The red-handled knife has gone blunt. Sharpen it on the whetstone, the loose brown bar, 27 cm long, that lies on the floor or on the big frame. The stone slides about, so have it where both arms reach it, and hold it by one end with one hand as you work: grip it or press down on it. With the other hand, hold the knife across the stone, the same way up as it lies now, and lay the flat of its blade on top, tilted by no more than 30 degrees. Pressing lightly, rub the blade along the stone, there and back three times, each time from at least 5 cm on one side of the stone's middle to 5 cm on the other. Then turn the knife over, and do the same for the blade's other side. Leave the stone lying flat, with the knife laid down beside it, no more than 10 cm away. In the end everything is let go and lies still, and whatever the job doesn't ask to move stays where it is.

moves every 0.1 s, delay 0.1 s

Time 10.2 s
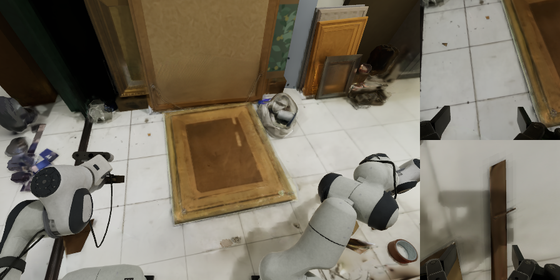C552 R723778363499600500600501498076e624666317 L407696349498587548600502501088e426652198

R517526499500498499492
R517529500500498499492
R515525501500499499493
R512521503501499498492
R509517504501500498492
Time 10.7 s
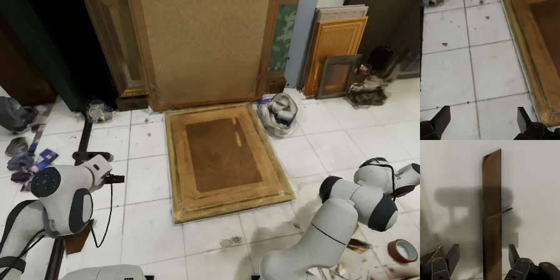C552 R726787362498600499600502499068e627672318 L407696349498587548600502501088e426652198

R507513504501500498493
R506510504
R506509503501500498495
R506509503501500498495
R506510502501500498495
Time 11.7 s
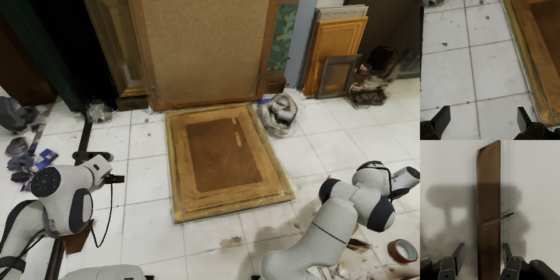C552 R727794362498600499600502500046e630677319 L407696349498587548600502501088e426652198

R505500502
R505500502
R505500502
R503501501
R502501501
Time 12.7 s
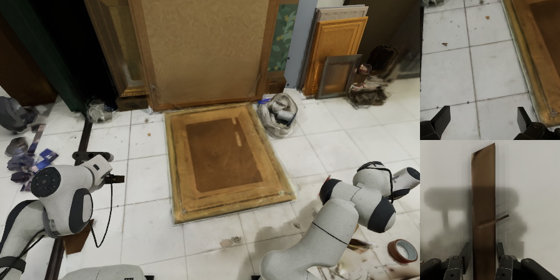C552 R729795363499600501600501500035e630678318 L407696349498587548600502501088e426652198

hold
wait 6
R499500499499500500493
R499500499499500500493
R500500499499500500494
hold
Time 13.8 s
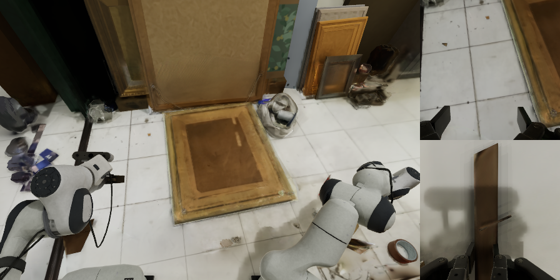C552 R728795363499600500600501500026e630678318 L407696349498587548600502501088e426652198

hold
hold
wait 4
R500499498500501500474
R500499499500501500474
R500500499500501500474
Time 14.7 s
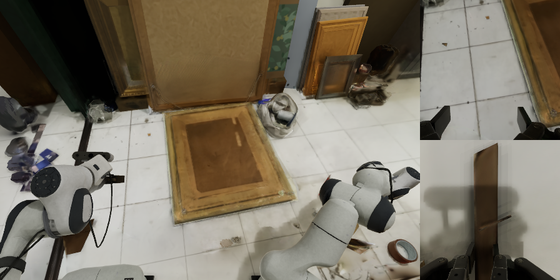C552 R728795363499600500600501500026e630678319 L407696349498587548600502501088e426652198

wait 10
R500495500
R500491500
R494479501500501500490
R488467502500503500490
R474452505501506500490
R460440507501509501490
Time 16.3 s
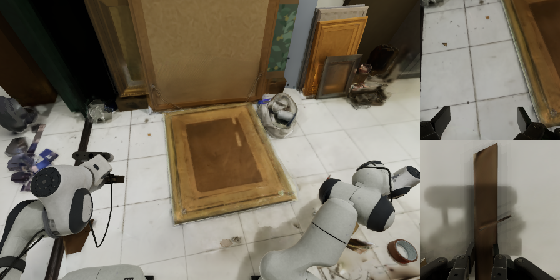C552 R728792363500600499600500497026e628676319 L407696349498587548600502501088e426652198

R444437507501511501490
R433438507502512502490
R445456503502509502490
R446470500502508502490
R450482499502508501490
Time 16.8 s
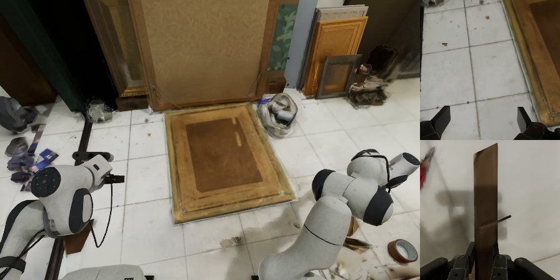C552 R713774368501600498599499484026e616660319 L407696349498587548600502501088e426652198

R450487500502508500490
R448489503502508499490
R446489506502508499490
R445489507503508499490
R458488505503506500490
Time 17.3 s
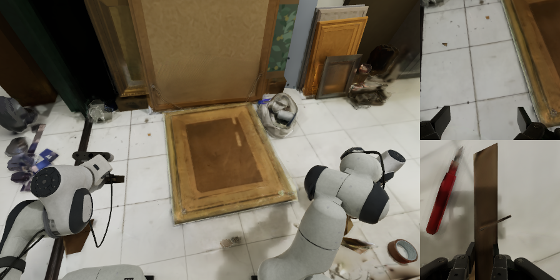C552 R696773370499600497596500472026e606651317 L407696349498587548600502501088e426652198

R459488504503506500490
R459488503503507499490
R455488505503508499490
R462488505503505499490
R458488506504505499490
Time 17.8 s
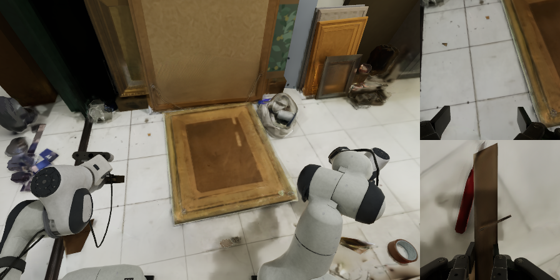C552 R681773372499600497593500463026e598646314 L407696349498587548600502501088e426652198

R457488507504506499490
R453488507504507499490
R461488505504505499490
R459487506504505499490
R458487506504506499490
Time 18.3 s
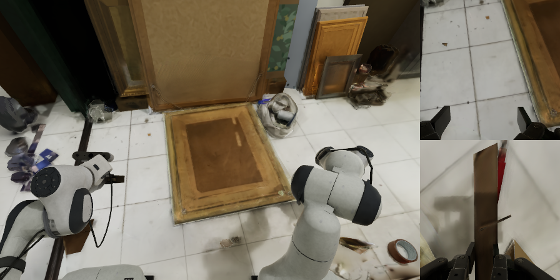C552 R667773375500600497589499455026e591641311 L407696349498587548600502501088e426652198

R453487507504507500490
R462487507504505500490
R460487507504505500490
R459487507504506500490
R454488508504508499490
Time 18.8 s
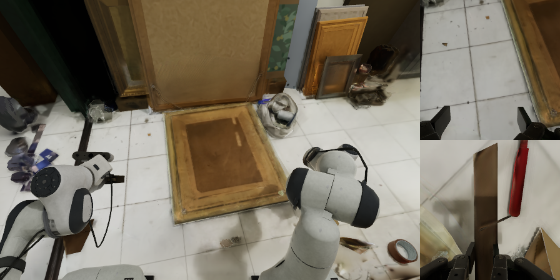C552 R652773377500600496585498447026e586638308 L407696349498587548600502501088e426652198

R462488507504506500490
R460487508505505500490
R458487508505506500490
R454487509505507500490
R462487507504505500490
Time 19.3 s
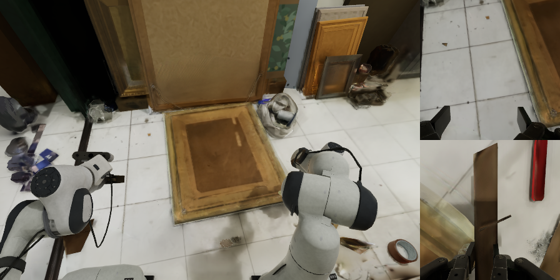C552 R638773379500600496579498439026e582635305 L407696349498587548600502501088e426652198

R460487508504505500490
R458487509505506500490
R454487510505507501490
R461487508505505501490
R459487509505505501490
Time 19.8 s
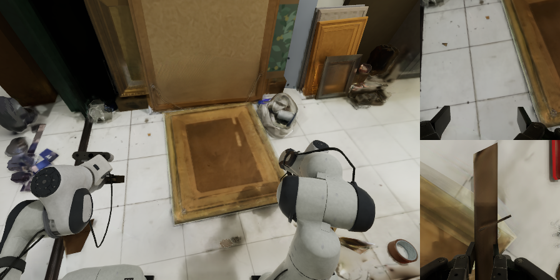C552 R624773382501600496573497432026e578633302 L407696349498587548600502501088e426652198

R457487509505506501490
R451488511505507501490
R459488510505505501490
R457488510505505501490
R456488510505506501490
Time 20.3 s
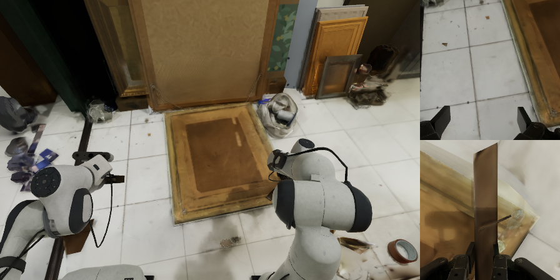C552 R610773384501600496566496425026e574632300 L407696349498587548600502501088e426652198

R451487510505507502490
R459487509505505502490
R458487509504505502490
R457487510504505502490
R452487511504507502490
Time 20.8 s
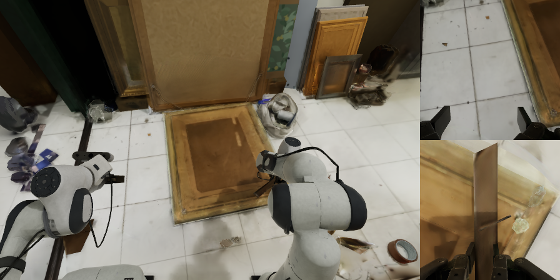C552 R596773387501600496559496419026e571632299 L407696349498587548600502501088e426652198

R460487510504505502490
R457487511505505501490
R456486513505506501490
R451486515505507501490
R460486513504505502490
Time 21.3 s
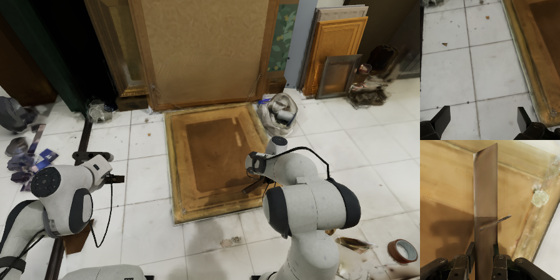C552 R581773388502600497551496414026e568632298 L407696349498587548600502501088e426652198

R458487514504505502490
R458488515504506502490
R452488516503507501490
R460489515503505501490
R458492515502505501490
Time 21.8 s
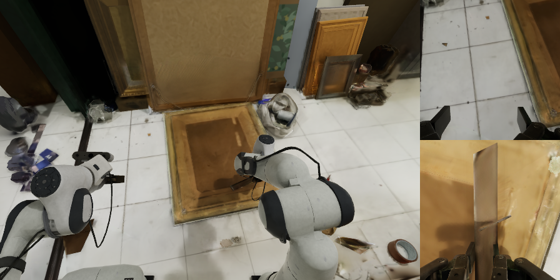C552 R567772391501600498543498410026e564632297 L407696349498587548600502501088e426652198

R457495515502506501490
R452496516501507501490
R460496514501506501490
R458500514501506501490
R456503515501507502490
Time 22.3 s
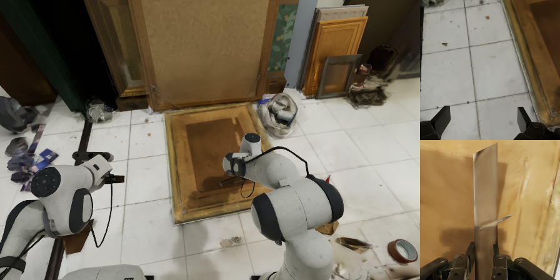C552 R553772394502600499535499406026e560634298 L407696349498587548600502501088e426652198

R451506515501508502490
R459504514501506502490
R458510514501506502490
R460513514501506503490
R461515514501506503490
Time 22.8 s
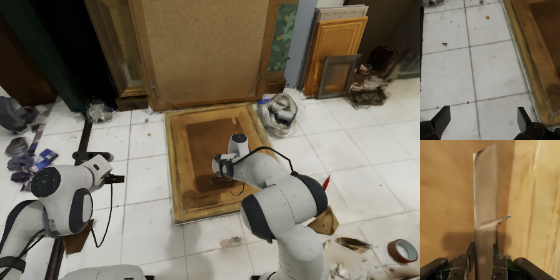C552 R540775396503600499527499404026e553637301 L407696349498587548600502501088e426652198

R468511513501505503490
R473512513502504503490
R478512512502503503490
R481511511502502504490
R482510511502502504490
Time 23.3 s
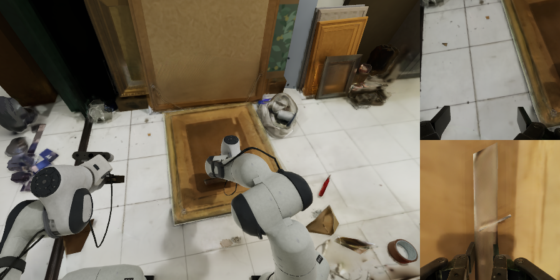C552 R533782397503600498522498403026e548642305 L407696349498587548600502501088e426652198

R484506511502501504490
R486504511503501504490
R487504510503501504490
R488504510503501504490
R489505509502501504490
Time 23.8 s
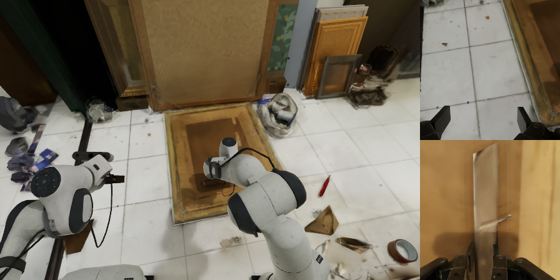C552 R532786397503600498521498402026e546644307 L407696349498587548600502501088e426652198

R489504509502500504490
R489503509502500504490
R489502509502500504490
R490502509502500504490
R490501509502500504490
R490501509502500504490
R490501509502500504490
R490502509502500504490
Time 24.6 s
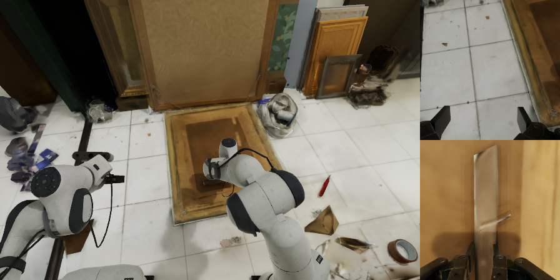C552 R531787398503600498521498402026e545645308 L407696349498587548600502501088e426652198

R491501508502500503490
R494501505
R497501502
hold
hold
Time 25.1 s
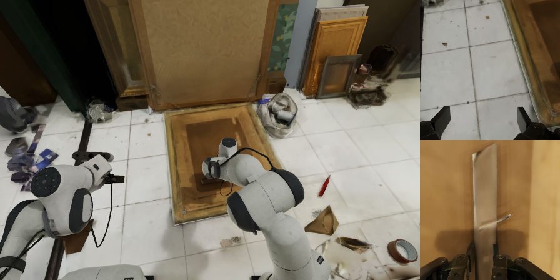C552 R529787400500600501520500402026e546646309 L407696349498587548600502501088e426652198

hold
hold
R501501499500499500523 L505503504
R501501499500499500523 L510505507
R501501498499500500532 L521511515
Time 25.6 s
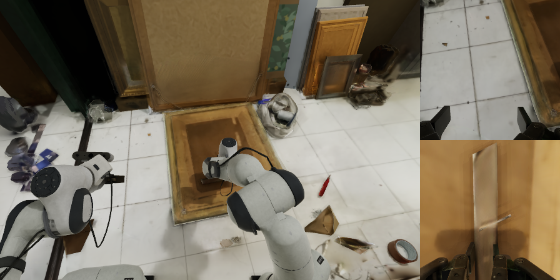C552 R529787400500600501521501402031e545646309 L407696349498587548600502501088e426652198

R501500499500500500522 L532517523
R501499500500500500509 L536519525
R500494500 L541522527499500498494
R500491500 L542522529499500498494
R500488500 L544523530499500497494
